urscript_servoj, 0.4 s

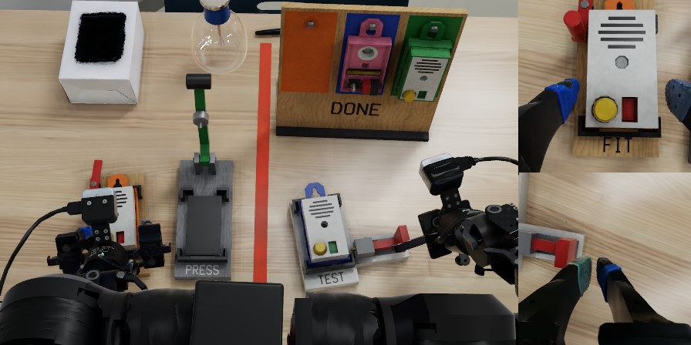R joints 16 71 -57 97 65 -9 -29, 253 -243 87, 40 13 -91, 34 -94 1, 3. L joints 20 -24 15 94 -28 22 19, 252 209 50, 70 10 -71, 14 -99 0, 72. Camera -99 -8 1012, 42 1 -91, 2 -100 0
servoj([0.2834, 1.2308, -0.9958, 1.6971, 1.1400, -0.1524, -0.5131]) # right
rq_move(246) # right
servoj([0.3449, -0.4254, 0.2649, 1.6319, -0.4960, 0.3813, 0.3349]) # left
rq_move(53) # left

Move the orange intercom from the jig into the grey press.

rq_move(248) # right
servoj([0.3127, -0.4058, 0.2715, 1.5536, -0.4988, 0.3530, 0.2879]) # left
rq_move(51) # left
